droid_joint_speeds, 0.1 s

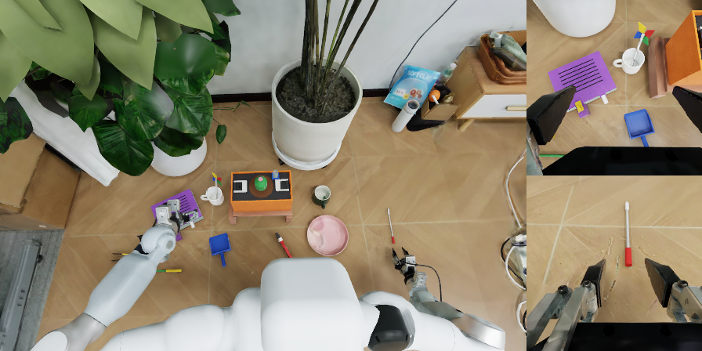R joints -86 29 -10 65 70 40 -3, 269 -575 75, 83 -6 -55, -4 -100 5, 44. L joints -15 10 66 -127 -103 28 -30, 422 383 391, 61 -1 -79, -2 -100 0, 100. Camera 44 59 1506, 41 0 -91, -5 -100 -2

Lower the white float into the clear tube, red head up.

[-0.24, 0.19, 0.55, -0.08, -0.02, -0.22, -0.33, 0.56, 0.00, 0.00, 0.00, 0.00, 0.00, 0.00, 0.00, 0.00]
